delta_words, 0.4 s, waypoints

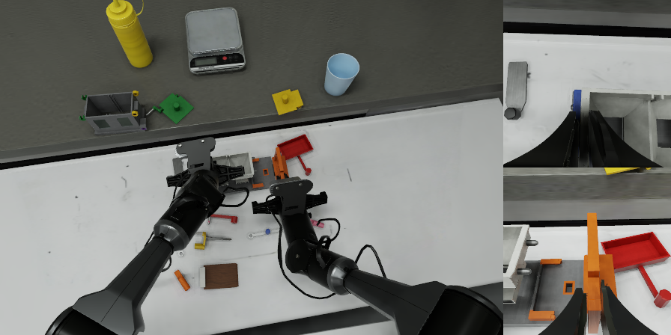R 71 708 260, -13 50 86, 99 1 15, 8. L -104 702 289, -8 82 57, 99 0 15, 6. Camera 794, 0 92 38, 100 0 0

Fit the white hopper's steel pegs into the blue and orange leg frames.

R left 16 down 11 away 6 tipright 1 close 8 L close 6
